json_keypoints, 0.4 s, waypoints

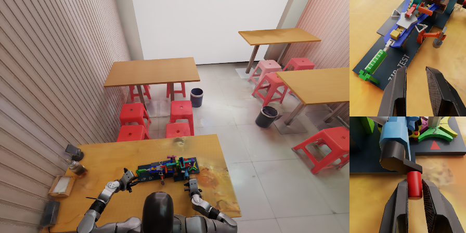R 264 -160 37, 84 7 -53, 8 -100 -1, 13. L 266 163 165, 44 -65 -61, -82 -57 1, 19. Camera -74 -67 1085, 67 -2 -74, -6 -100 -3
{"right": {"points": [162.5, -168.8, 100.2, 262.6, -143.8, 36.7, 265.1, -176.9, 36.4]}, "left": {"points": [212.2, 241.5, 238.5, 249.2, 152.1, 164.9, 281.8, 174.4, 164.7]}}

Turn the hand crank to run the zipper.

{"right": {"points": [160.1, -153.0, 92.4, 260.5, -131.4, 29.6, 262.5, -151.3, 29.1]}, "left": {"points": [212.3, 241.4, 238.3, 249.4, 152.0, 164.8, 281.9, 174.3, 164.6]}}
